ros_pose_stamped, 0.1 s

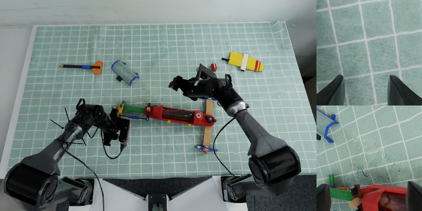R 364 -88 171, 37 46 -80, -22 -80 -56, 67. L 217 157 75, -5 -21 -98, -99 17 1, 37. Camera 6 0 928, 36 -1 -93, -2 -100 0
right_pose: {position: {x: 0.3643, y: -0.0885, z: 0.1708}, orientation: {x: -0.936, y: 0.163, z: -0.150, w: 0.274}}
right_gripper: {position: 0.0665}
left_pose: {position: {x: 0.2167, y: 0.1572, z: 0.0747}, orientation: {x: 0.643, y: -0.758, z: 0.067, w: 0.087}}
left_gripper: {position: 0.0372}

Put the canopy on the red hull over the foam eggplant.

right_pose: {position: {x: 0.3840, y: -0.0683, z: 0.1667}, orientation: {x: -0.945, y: 0.057, z: -0.203, w: 0.252}}
right_gripper: {position: 0.0675}
left_pose: {position: {x: 0.2167, y: 0.1572, z: 0.0748}, orientation: {x: 0.643, y: -0.758, z: 0.066, w: 0.088}}
left_gripper: {position: 0.0374}
